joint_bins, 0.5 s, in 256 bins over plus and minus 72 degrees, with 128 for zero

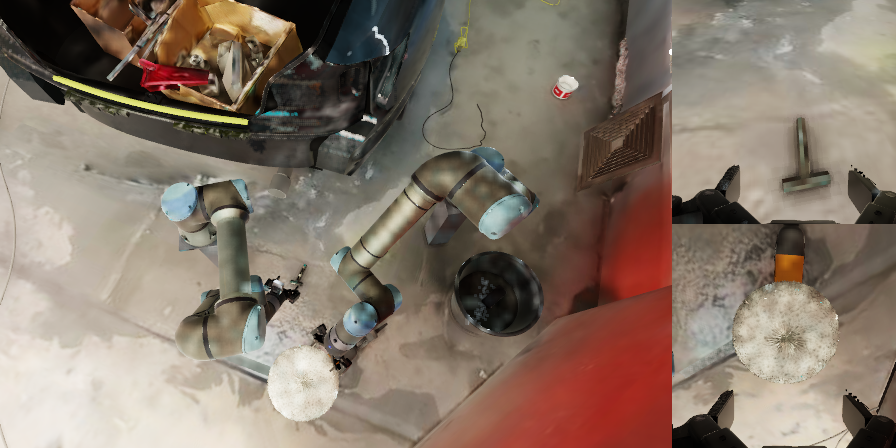R joints -149 -51 95 -159 -91 3, -495 108 479, -21 37 -91, -88 -48 0, 88. L joints 273 -8 125 -169 -66 28, -148 225 80, 59 -38 -71, -54 -84 0, 88. Camera -575 79 1753, 37 -5 -93, -14 -99 0

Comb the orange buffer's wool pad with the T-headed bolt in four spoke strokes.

128 128 128 128 128 128 255 140 142 117 120 135 139 188
